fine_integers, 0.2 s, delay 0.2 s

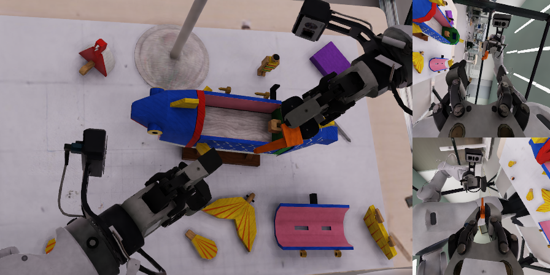R 320 -81 307, -43 85 -29, 10 -27 -96, 10. L 262 34 292, 54 -84 -6, 17 4 99, 63. Camera 147 199 852, 26 -28 -92, -8 -96 27
32010,-8136,30678,-18367,-4082,3469,960,26172,3419,29156,15322,5870,3151,6301

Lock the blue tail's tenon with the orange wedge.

32591,-8418,30244,-19304,-6510,3693,0,22563,3296,24675,16614,4763,4626,8951
